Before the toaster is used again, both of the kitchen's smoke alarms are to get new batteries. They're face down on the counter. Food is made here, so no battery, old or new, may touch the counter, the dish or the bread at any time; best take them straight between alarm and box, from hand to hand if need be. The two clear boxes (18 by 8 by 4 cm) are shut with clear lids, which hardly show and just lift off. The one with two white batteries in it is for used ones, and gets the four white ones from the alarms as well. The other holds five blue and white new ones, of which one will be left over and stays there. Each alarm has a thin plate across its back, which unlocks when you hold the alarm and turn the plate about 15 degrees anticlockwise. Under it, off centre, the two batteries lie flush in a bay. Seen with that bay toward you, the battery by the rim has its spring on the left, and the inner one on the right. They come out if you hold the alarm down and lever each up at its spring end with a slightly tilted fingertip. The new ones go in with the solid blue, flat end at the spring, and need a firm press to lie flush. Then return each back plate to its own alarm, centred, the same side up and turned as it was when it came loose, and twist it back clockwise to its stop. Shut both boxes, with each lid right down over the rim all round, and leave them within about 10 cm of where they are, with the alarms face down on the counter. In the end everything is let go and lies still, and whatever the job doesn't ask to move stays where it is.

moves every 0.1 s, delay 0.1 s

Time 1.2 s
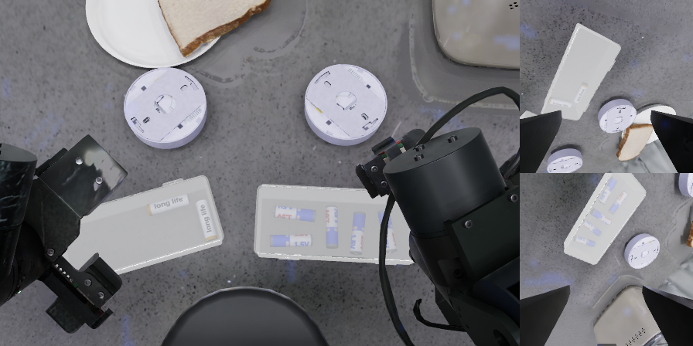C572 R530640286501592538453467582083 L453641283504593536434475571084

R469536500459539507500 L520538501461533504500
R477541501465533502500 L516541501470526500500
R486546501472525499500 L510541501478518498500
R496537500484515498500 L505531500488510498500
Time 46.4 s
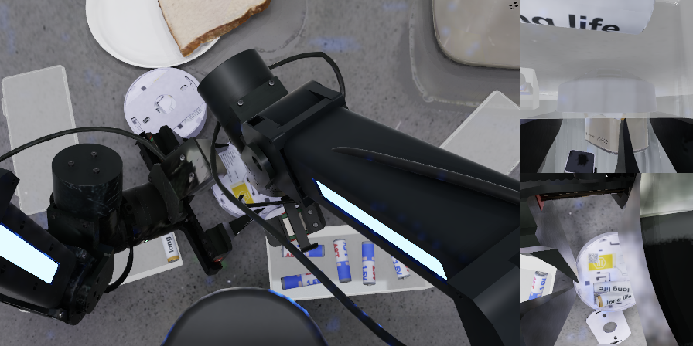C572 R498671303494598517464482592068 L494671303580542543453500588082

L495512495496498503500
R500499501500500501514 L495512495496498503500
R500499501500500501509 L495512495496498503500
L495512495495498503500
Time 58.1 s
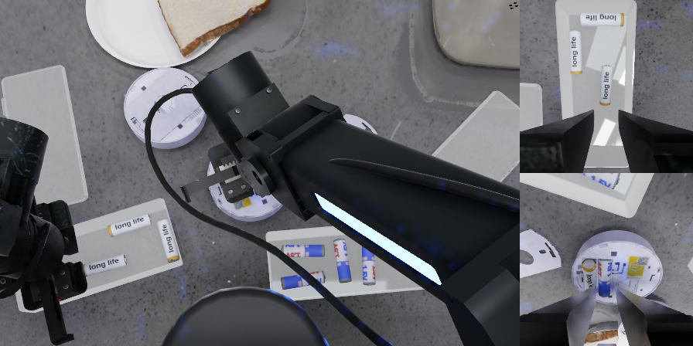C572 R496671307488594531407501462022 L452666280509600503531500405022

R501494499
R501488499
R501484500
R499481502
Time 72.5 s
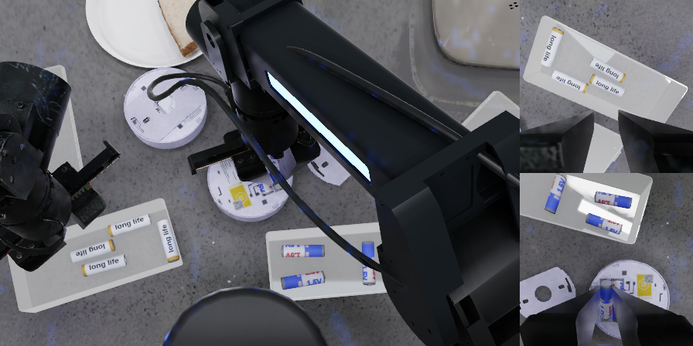C572 R502670301509597478406501467013 L451661285499600501428500431022

R500500503
R501501502
R501501501
R501501501500500500514 L503500501501505497500
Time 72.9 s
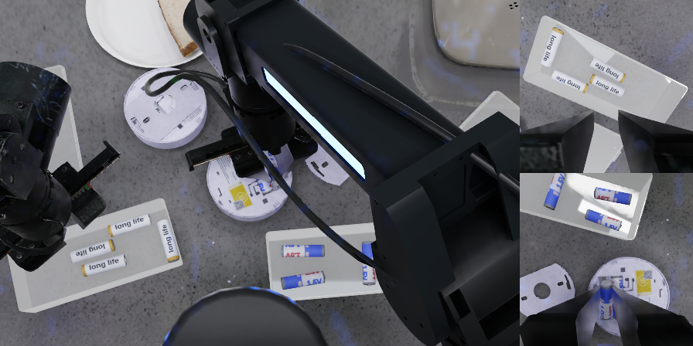C572 R502670302509597477406501466013 L451661285499600501428500431022

R501501502500500500509 L506500502502509495500
L512500504506518491510
L517501504510526488510
L524500508516535485515
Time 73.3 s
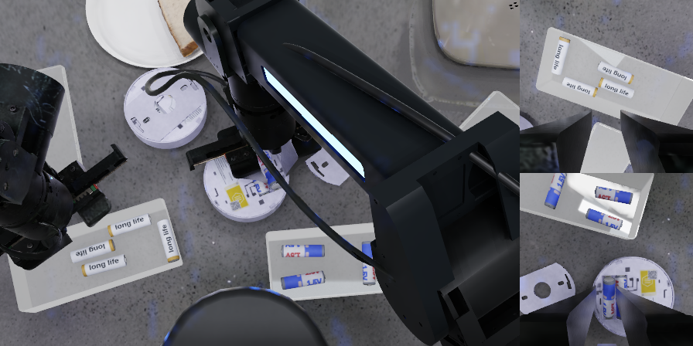C572 R502670302509597477406501466022 L454661286508599506419510443028

L528500511520541483510
R501494500 L531499512526543484515
R500488500 L531499512529543484510
R501483500 L532498514533541486515
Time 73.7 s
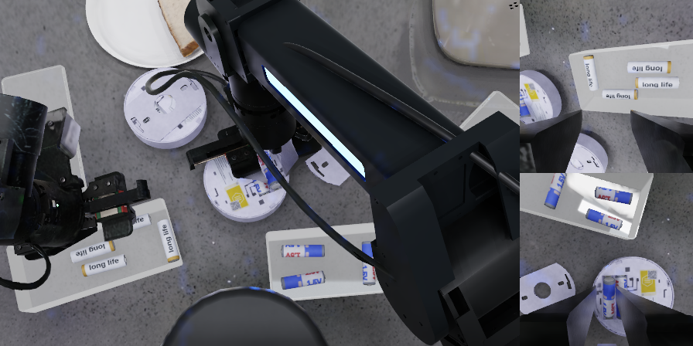C572 R502670302509597477406501466022 L463662288534592520407536493047

R501481500 L532497514536539487510
R500486500502505499500 L533498513540537490515
R500492501503510498500 L533497513542535491511
R499496501505520497500 L533497513545532492515
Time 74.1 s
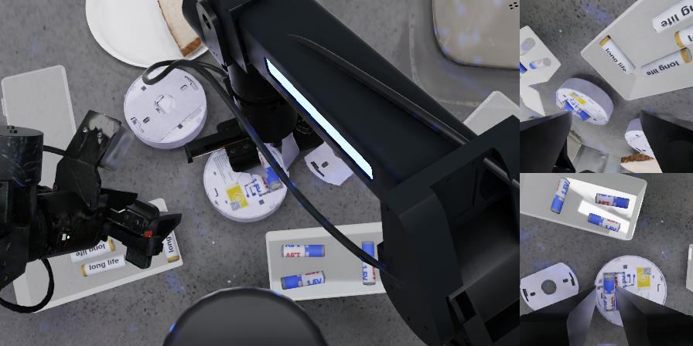C572 R502665302509597477405502469022 L473663292560572535423539551066

R499497502507529496500 L533497512547529492510
R498496505509539496505 L534502514539521494509
R497496506511546495505 L536505516531515495505
R497497506511550495506 L529505514518508497500
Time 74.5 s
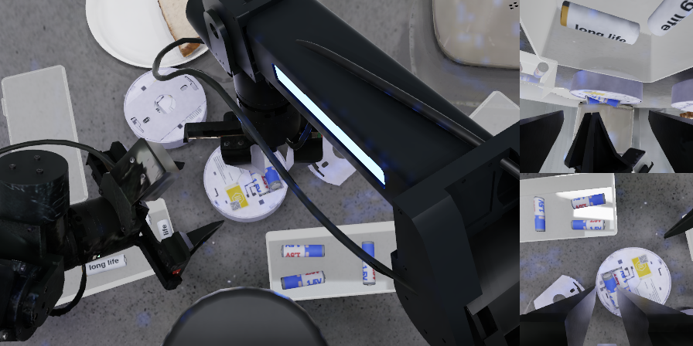C572 R502665302506598482401508507025 L484667298577548543447509584081

R498497507511552496500 L521502510508504498500
R499497507510552497505 L511500505503501499500
R499497508510552498500 L504502500
R499498507509546499500 L501502498
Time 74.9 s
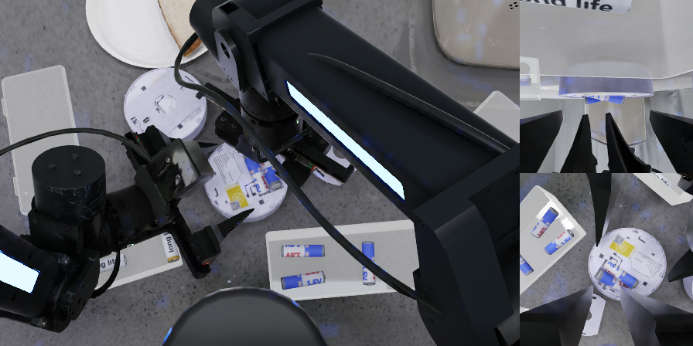C572 R500666304502599490425508565031 L491668302580541544452499588082

R499499506508540499500 L501502497
R500499505506529499500 L501502497
R501499505505521500500 L501502497
R502498504503511499500 L501502497
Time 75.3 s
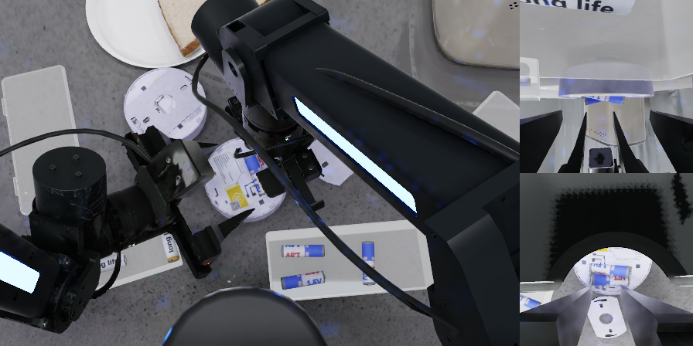C572 R499667306500600496460503592032 L491668302580541544452499587082

R502497503502505499500 L501501498
R502497502502502498500
R503497502
R503497501
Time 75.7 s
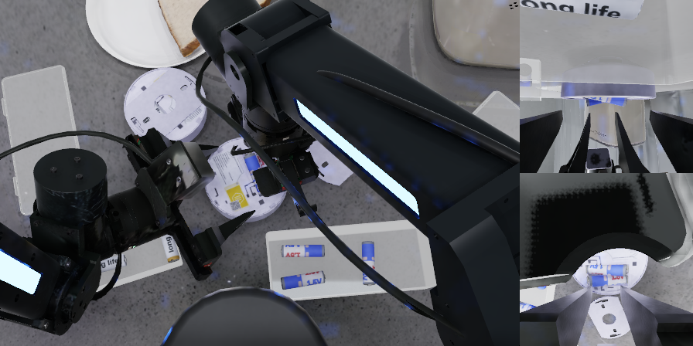C572 R499667307499600498466502594032 L491668301580541544452500587082

R502497501
R501498501
hold
hold
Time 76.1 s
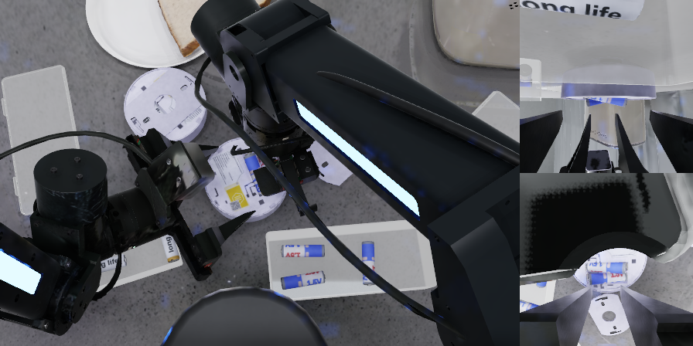C572 R500666307501600499466501594032 L491668301580541544452500587082

hold
L502504501500498500500
L503509503500497500500
R498500499500499500500 L501507503500497500500
